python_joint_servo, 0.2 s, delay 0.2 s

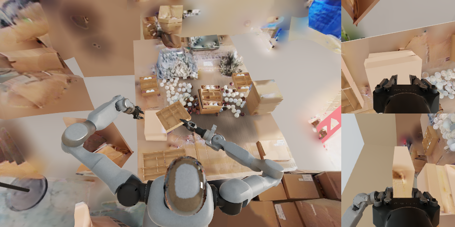R joints -20 38 -51 97 138 -11 -22, 518 1 259, 49 87 -1, 8 -6 -99, 45. L joints 126 34 -65 -87 134 -7 -44, 564 286 216, 25 -33 -91, 97 6 25, 33. Camera -108 40 1422, 51 3 -86, 7 -100 0
right.servo_j([-0.343, 0.660, -0.888, 1.696, 2.414, -0.190, -0.389])
right.gripper.move(0.045)
left.servo_j([2.205, 0.586, -1.134, -1.513, 2.334, -0.130, -0.768])
left.gripper.move(0.033)

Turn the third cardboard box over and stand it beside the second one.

right.servo_j([-0.355, 0.662, -0.875, 1.698, 2.497, -0.224, -0.373])
right.gripper.move(0.000)
left.gripper.move(0.034)
